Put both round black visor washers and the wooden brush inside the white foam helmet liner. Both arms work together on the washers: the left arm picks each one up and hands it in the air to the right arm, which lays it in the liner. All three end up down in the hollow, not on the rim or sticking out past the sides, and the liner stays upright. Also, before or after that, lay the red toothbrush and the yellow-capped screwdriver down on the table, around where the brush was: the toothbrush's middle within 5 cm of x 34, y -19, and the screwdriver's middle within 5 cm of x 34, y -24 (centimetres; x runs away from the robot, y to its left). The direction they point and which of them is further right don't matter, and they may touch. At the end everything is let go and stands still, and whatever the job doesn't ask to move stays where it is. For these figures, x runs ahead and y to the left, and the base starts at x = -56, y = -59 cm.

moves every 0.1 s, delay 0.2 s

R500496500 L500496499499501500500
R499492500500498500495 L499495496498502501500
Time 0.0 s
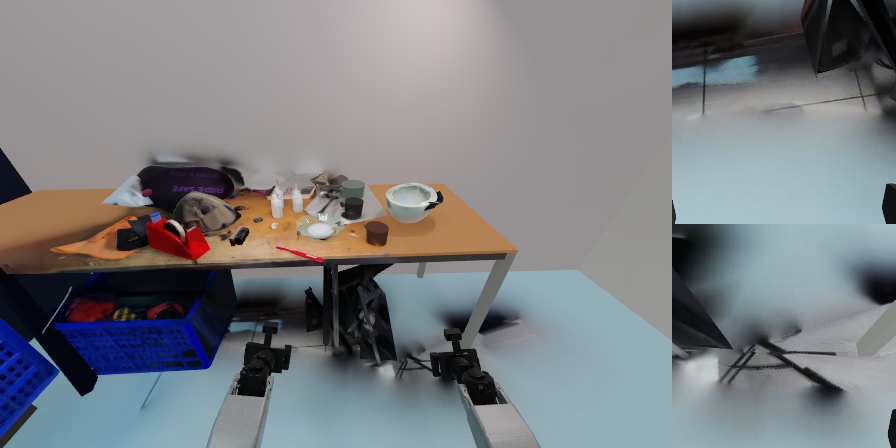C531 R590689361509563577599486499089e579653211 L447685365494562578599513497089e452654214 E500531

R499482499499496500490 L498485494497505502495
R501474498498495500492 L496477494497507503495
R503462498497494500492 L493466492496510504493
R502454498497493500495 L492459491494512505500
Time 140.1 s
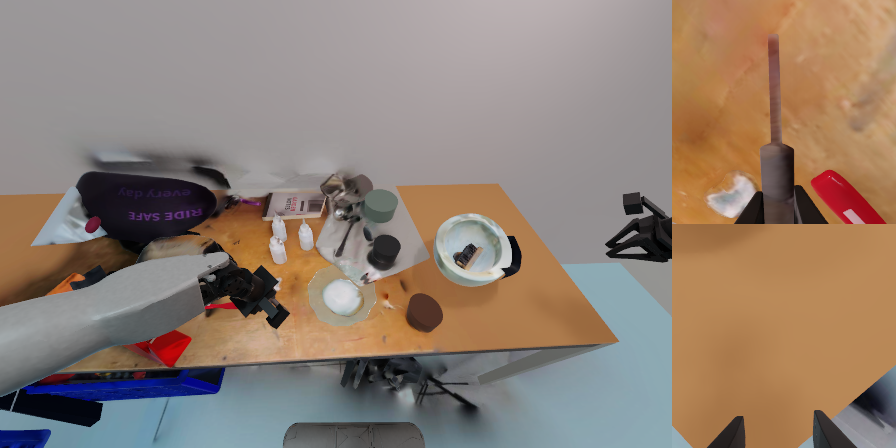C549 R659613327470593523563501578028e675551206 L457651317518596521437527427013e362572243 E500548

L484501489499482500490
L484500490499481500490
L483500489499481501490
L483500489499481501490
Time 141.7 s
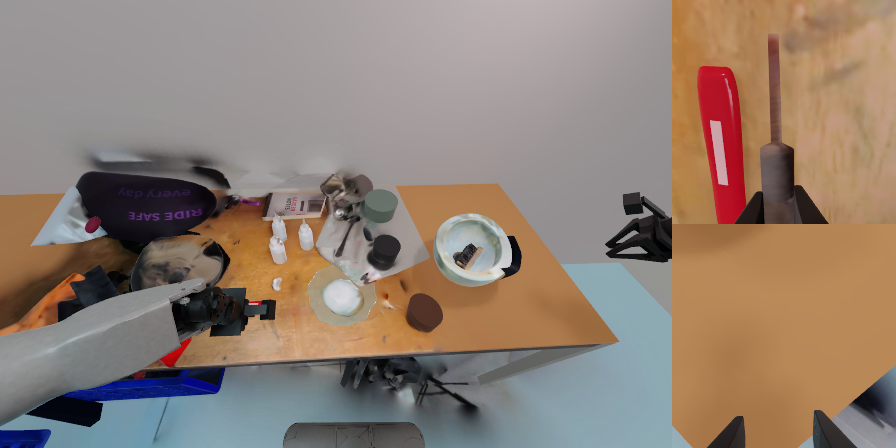C549 R659613327470593523563501578028e675551206 L440657308501596527502527404012e358570230 E500548

L500507499
L500506499
L500504499
L500502498500500500514
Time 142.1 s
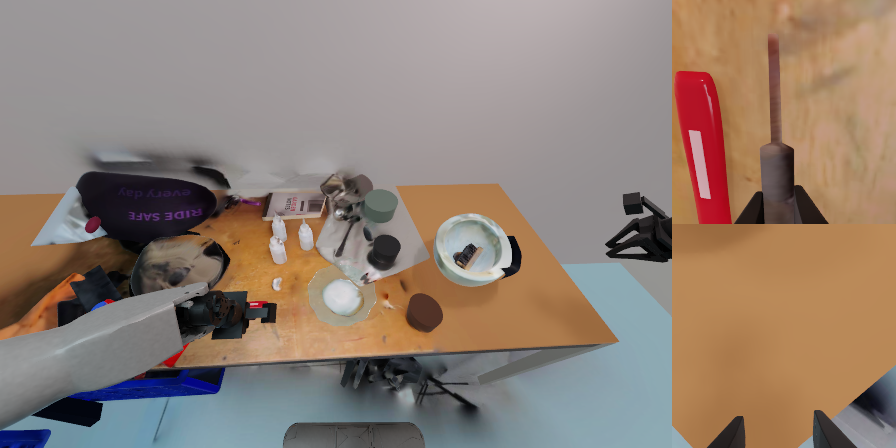C549 R659613327470593523563501578028e675551206 L440659308501596526502526404013e359571231 E500548

L500501499500500500513
L500501498500500500511
L500501498
L500501498
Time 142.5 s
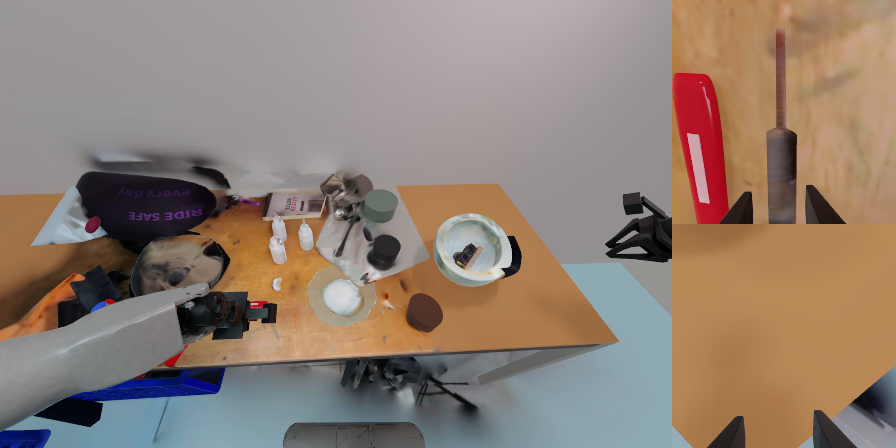C549 R659613327470593523563501578028e675551206 L440660308501596527502527404023e359571231 E500548

L500501498
L500501498
hold
hold
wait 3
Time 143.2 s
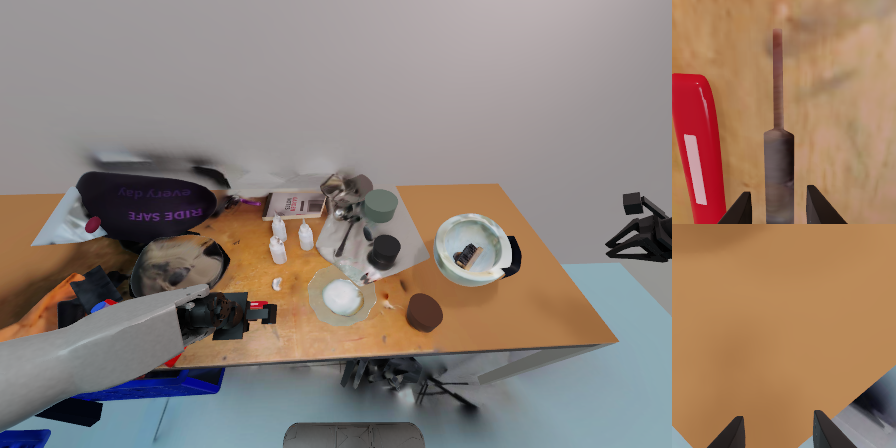C549 R659613327470593523563501578028e675551206 L440660308501596527502527404023e359571231 E500548

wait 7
L500494499
L500491499
L499481498
L498473496
L494461496
L491454496
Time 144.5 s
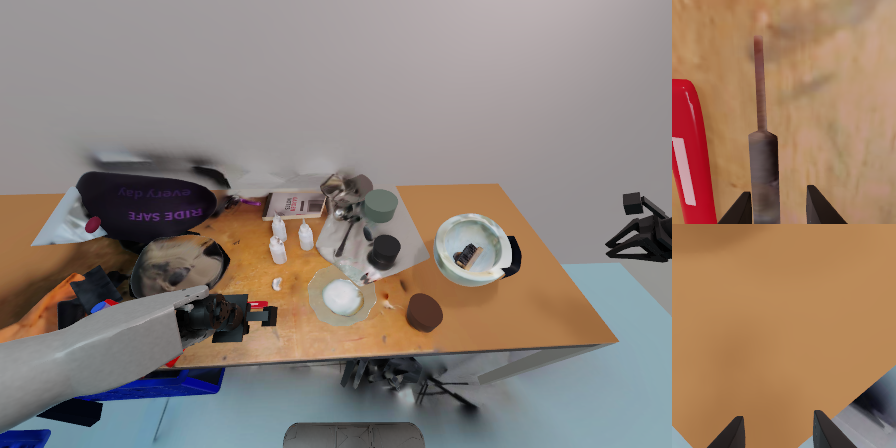C549 R659613327470593523563501578028e675551206 L441658306502597525502525403023e358570230 E500548

L490452493
L489453493
L489460493
L489467494
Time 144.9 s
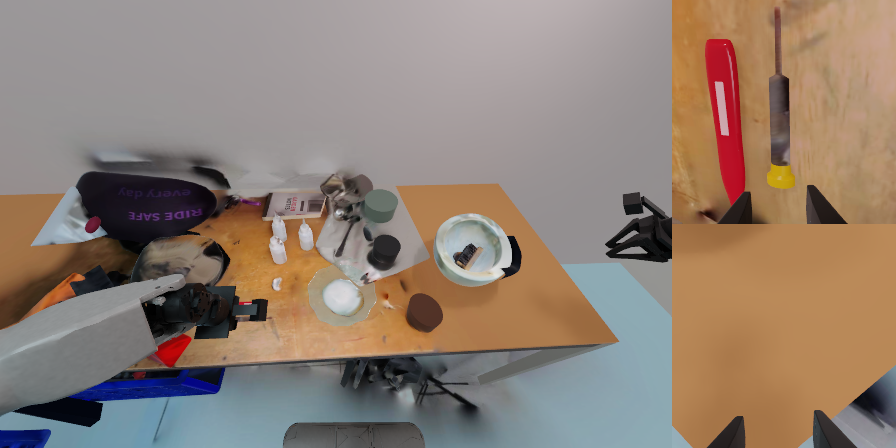C549 R659613327470593523563501578028e675551206 L438643303502597526502526403023e356561224 E500548

L492478495
L495484496
L497491498
L499494499
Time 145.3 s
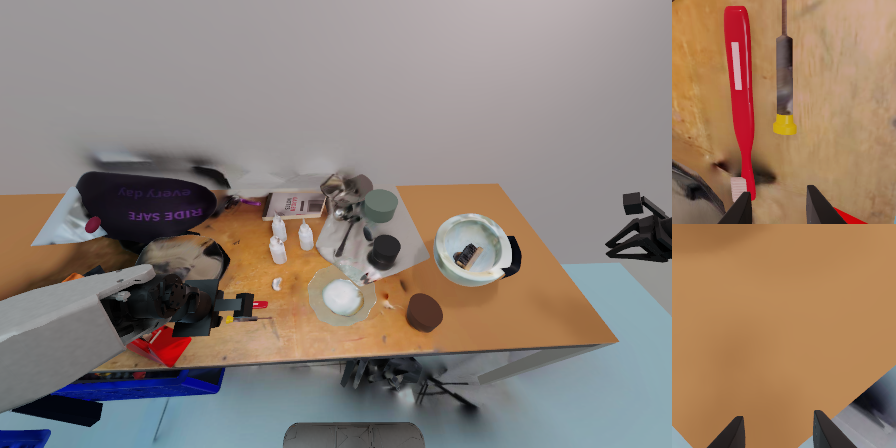C549 R659613327470593523563501578028e675551206 L435632302501596526502526404023e355554219 E500548

L500497499
L500497499
L500497500
L500497499
L500497499
L500497499
L500497499
L500497499
L500497500
L500497500
L500498500
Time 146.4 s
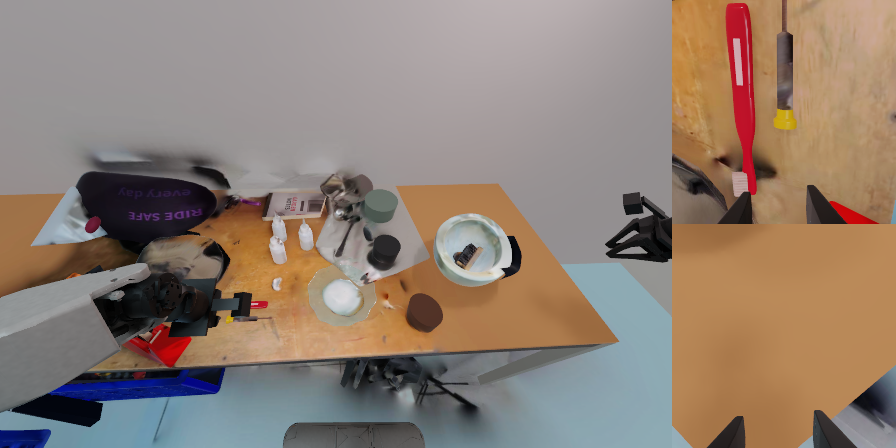C549 R659613327470593523563501578028e675551206 L434631301501596526502526404023e354553218 E500548

hold
hold
hold
hold
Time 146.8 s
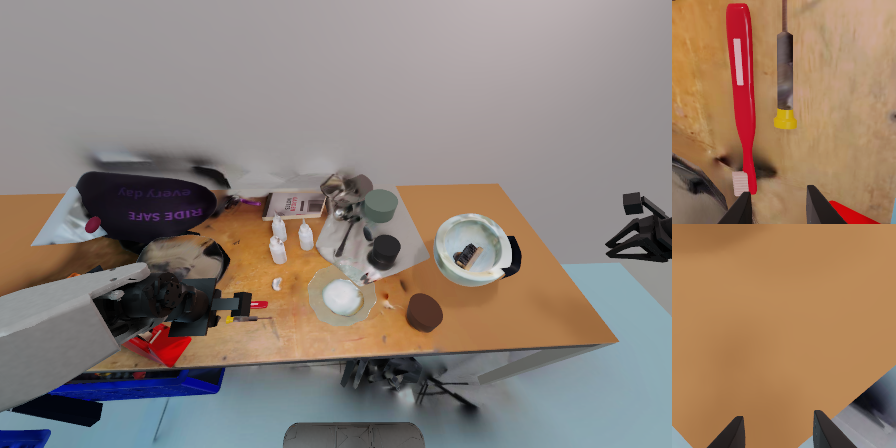C549 R659613327470593523563501578028e675551206 L435631301501596526502526404023e354553218 E500548

hold
hold
hold
hold
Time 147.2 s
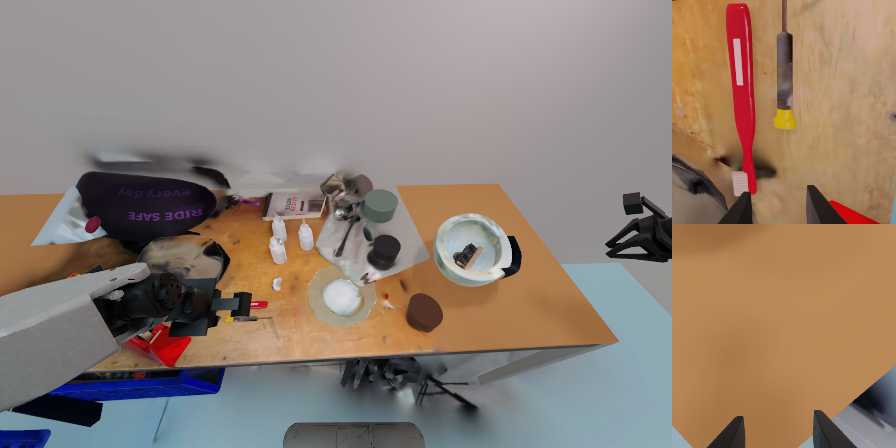C549 R659613327470593523563501578028e675551206 L435631301501596526502526404023e354553218 E500548

hold
hold
hold
hold
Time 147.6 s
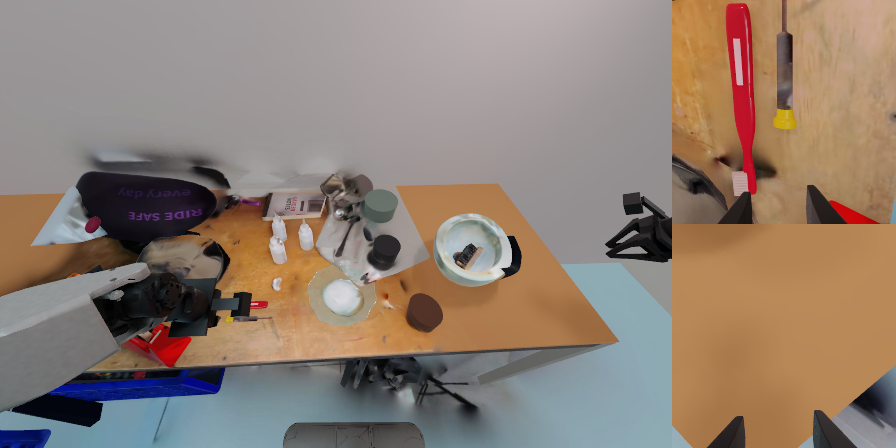C549 R659613327470593523563501578028e675551206 L435631301501596526502526404023e354553218 E500548

done
